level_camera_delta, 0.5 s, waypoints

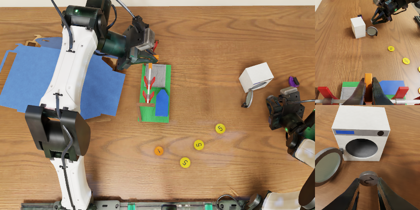R 381 829 294, -23 52 82, 95 -5 29, 23. L -11 643 352, 86 50 -6, -6 -3 -100, 8. Camera 883, 0 95 32, 100 0 0

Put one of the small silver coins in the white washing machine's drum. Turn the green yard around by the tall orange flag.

R484506519503499508489 L505494504501501494492
